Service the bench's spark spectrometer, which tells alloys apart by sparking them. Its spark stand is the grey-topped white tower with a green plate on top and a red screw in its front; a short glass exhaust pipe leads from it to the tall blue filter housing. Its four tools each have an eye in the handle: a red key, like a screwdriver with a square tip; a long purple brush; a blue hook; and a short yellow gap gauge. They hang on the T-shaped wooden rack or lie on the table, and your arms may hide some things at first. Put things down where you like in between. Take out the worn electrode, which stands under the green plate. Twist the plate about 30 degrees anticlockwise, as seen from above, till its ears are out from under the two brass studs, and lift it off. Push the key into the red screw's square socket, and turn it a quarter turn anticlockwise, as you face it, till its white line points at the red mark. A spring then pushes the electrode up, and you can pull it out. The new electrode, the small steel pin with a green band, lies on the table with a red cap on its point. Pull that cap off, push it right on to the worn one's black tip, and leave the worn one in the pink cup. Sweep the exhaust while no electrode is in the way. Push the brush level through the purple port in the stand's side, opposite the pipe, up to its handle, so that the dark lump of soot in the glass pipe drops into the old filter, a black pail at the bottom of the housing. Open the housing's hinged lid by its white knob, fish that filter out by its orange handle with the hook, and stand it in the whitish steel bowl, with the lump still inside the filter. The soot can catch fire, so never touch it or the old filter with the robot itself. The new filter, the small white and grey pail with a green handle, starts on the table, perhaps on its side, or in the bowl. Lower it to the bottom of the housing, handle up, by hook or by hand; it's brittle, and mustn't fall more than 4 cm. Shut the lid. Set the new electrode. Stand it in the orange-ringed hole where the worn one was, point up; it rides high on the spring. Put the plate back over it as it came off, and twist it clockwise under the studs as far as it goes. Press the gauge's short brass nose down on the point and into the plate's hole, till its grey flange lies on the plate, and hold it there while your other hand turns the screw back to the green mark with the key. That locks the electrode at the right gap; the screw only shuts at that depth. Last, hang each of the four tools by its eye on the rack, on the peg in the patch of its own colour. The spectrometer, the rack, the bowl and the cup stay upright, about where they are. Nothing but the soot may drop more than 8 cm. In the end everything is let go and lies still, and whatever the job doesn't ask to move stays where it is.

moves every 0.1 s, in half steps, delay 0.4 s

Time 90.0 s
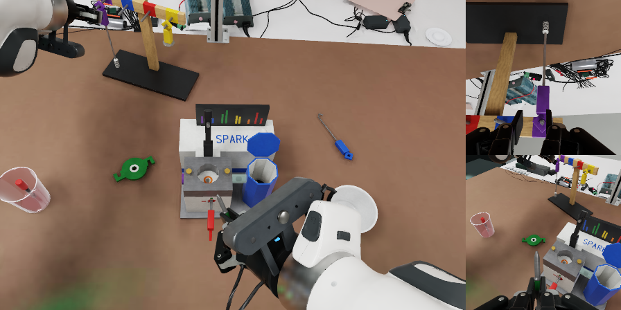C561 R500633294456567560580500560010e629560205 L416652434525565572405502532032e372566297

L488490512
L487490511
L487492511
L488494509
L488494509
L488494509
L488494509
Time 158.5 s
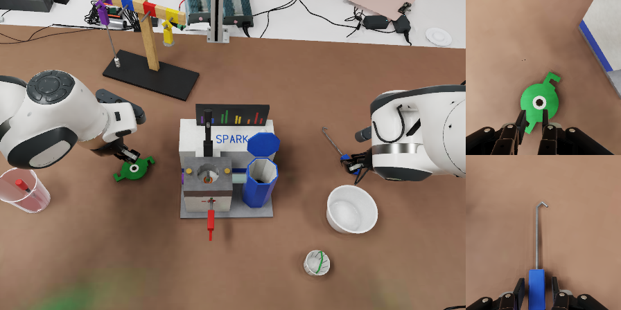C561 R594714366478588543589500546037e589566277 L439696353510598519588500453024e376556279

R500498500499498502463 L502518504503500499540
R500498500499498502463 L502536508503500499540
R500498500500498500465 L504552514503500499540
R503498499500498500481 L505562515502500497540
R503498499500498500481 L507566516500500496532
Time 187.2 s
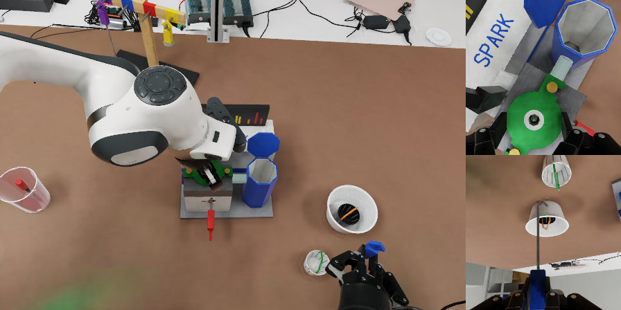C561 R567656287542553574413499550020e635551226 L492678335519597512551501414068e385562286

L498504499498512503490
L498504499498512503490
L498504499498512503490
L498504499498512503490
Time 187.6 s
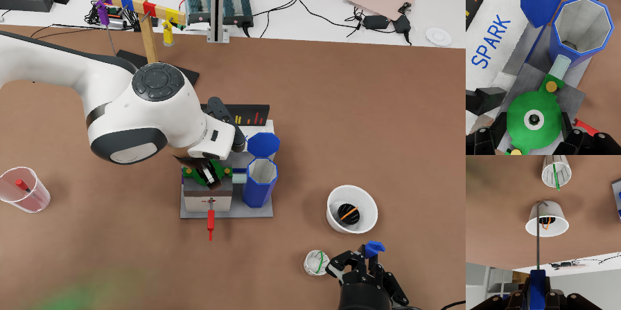C561 R567656287542553574413499550020e635551226 L492678335520597511548500412068e384562287

L498504499498512503490
L498504499498510503490
L498504499498510503490
L498504499498510503490
L498504499498510503490
R490516506504496500490 L497502501498504503514
R482532511506494501490 L497500501500500504507
R482544511506494501490 L498494499499490502507
R487552511506494501490 L501486498500478500500
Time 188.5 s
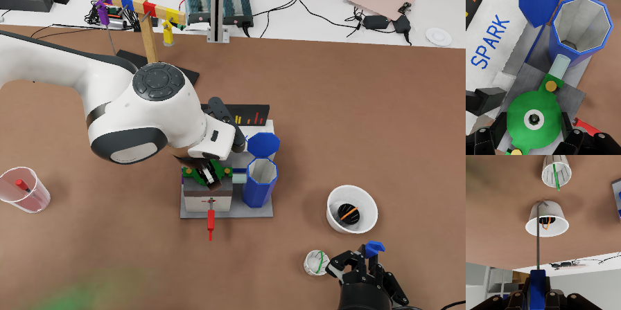C561 R567656287542553574413499550020e635551226 L492678335520597511548500412068e384562287

R490558510506496501490 L506460490499468497500
R491558508507498500490 L505440480497458498500
R489556507505498499490 L495412476498460499500
R487554506 L487390479503464499500
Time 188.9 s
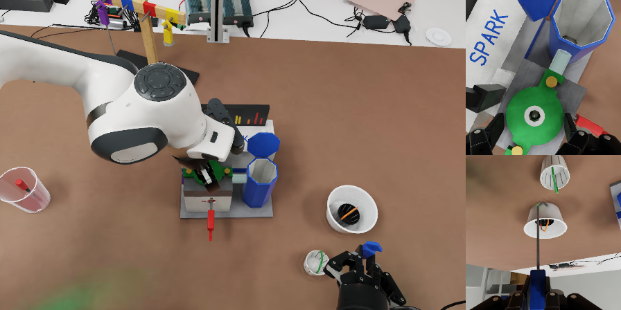C561 R567658287540554574412499548020e634551226 L491679334518598510547501412075e384562287

R485550505 L483388485505468499500
R485540505 L472392509511470497500
R484532504505498503490 L464404530515472495500
R484526504505498503490 L457414547517472494500
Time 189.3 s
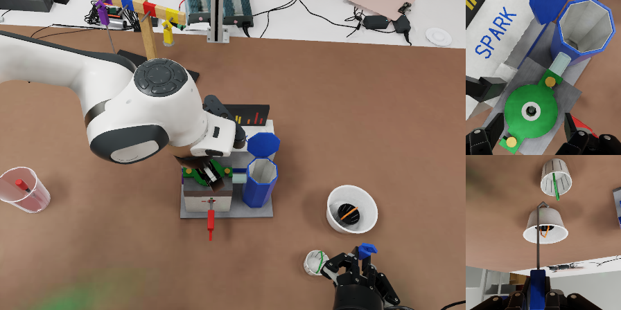C561 R567664287540553574412499548020e630551228 L491674332517598509558498418075e383560283

R482520503505496503490 L462436538513476494500
R478518506506496501490 L464442546514478492500
R475516507506496501490 L467446553515478490500
R473516507506498501490 L466442566516478488500
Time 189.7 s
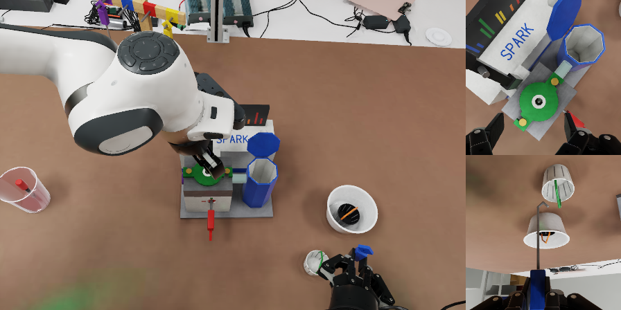C561 R567667288541553574413500549020e626550231 L488658336517597517566502425075e381555271

R473518507505498503490 L472450556513480489500
R470516508 L471456562514480487500
R469516510 L472458567517480487500
R469514510 L470458580517478487500
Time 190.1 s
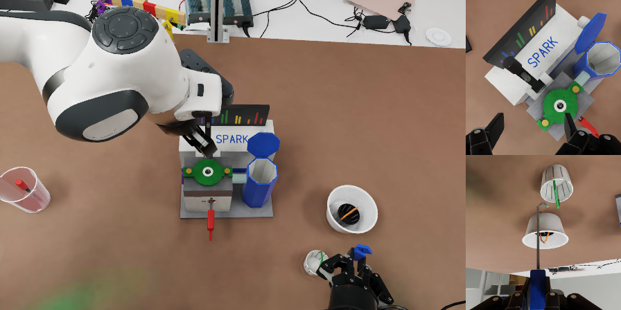C561 R567667288540553575412500548020e626550231 L484652342517596523570505429075e380553266

R470516508506500501490 L472464567516480488500
R469516510e446500541 L473470574516480488500
R469516510 L479474580517480487500
R470514512 L482478591518478485500
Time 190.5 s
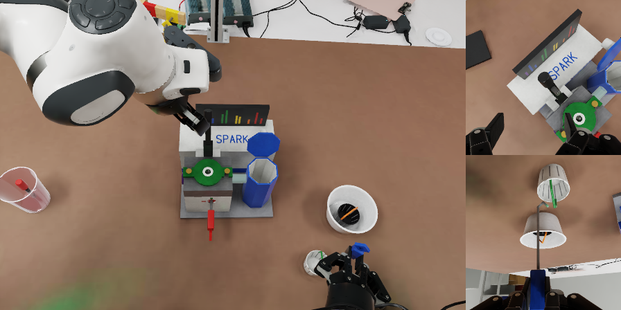C561 R566667289540553575412499548020e625550232 L480647352519593530575506434075e379552264

R473512510 L489484575514482485500
R476510509505500499490 L491492578512482484500
R477510508507500500490 L493498584513482482500
R479508509507500500490 L489498595514480480500
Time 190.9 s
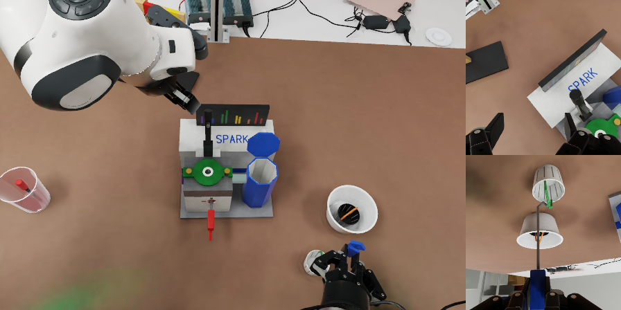C561 R564668290540553575412499548020e623550233 L474643365520590539579509440075e378552265

R480508507507500500490 L496498579510484483500
R484502507505502499490 L498500582509484480500
R488496505505500499490 L502502589511484481500
R491490504505500499490 L500504599513482478500
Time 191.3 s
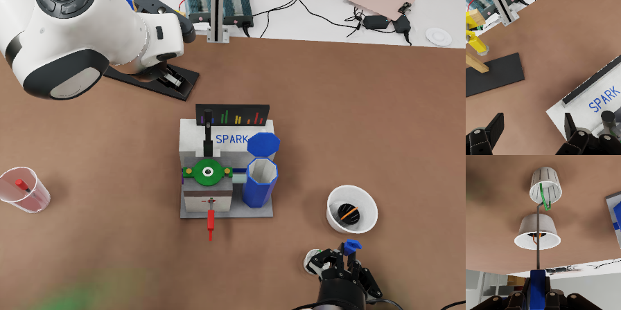C561 R562668290540553575412499547020e622550234 L470643374520586546582511444075e377553268

R493492505 L506504577509484480500
R496486502 L508510578509484480500
R497482501 L508512581509484480500
R499476497504502498490 L507510587512484479500
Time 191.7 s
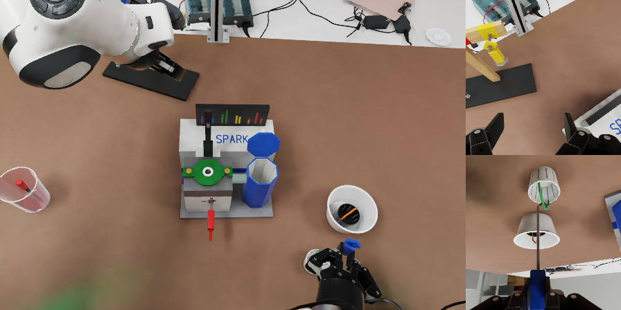C561 R562667291540553575412499548020e621550234 L466644385521582553586511449075e375555274

R499470497 L506518594513482478500
R501464494 L504524597514482476500
R501450494 L507528587513482478500
R502436492 L508530578512484479500
